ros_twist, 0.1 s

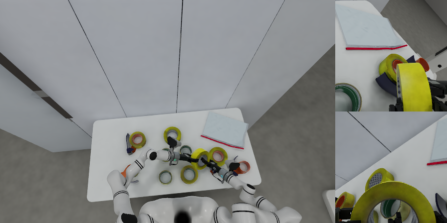R 313 -208 119, 68 47 -56, 1 -77 -64, 51. L 320 -121 174, 0 -79 -62, -63 -48 61, 47. Camera 59 47 1397, 45 -2 -90, -8 -100 -2

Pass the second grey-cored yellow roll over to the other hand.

right_twist: {linear: {x: 0.002, y: -0.009, z: -0.005}, angular: {x: 0.00, y: 0.00, z: 0.00}}
right_gripper: {position: 0.057}
left_twist: {linear: {x: -0.005, y: 0.006, z: -0.012}, angular: {x: 0.04, y: -0.02, z: -0.03}}
left_gripper: {position: 0.003}
